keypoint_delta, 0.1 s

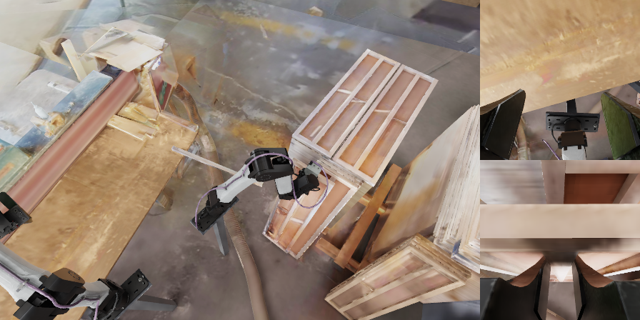R 316 1123 537, 55 51 66, 77 -2 -64, 24. L -653 751 205, -36 87 34, 69 0 73, 87. Camera 1060, 0 86 50, 100 0 0

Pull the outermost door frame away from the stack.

R509529523504509489468510521 L500500500
